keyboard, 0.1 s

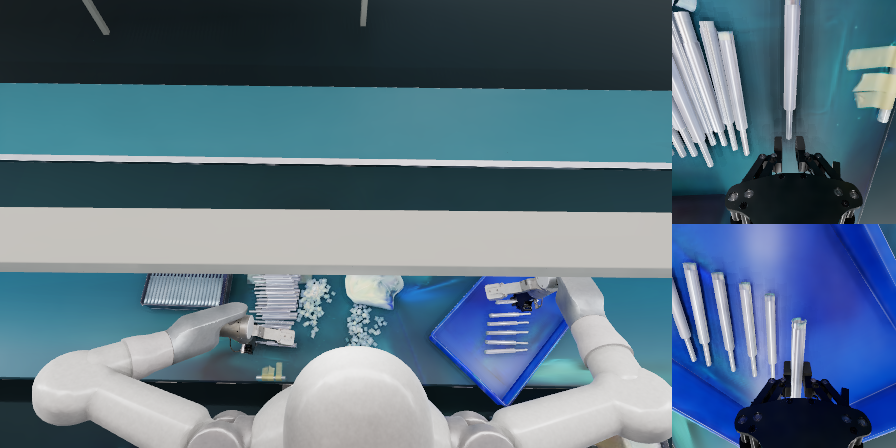R 567 1176 297, 0 100 0, -5 0 100, 11. L -254 1212 181, 0 100 1, -8 1 -100, 14. Camera 1244, 0 90 43, 100 0 0

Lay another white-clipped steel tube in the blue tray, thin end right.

R> f6 x11 L> d2 f1 s1 x1
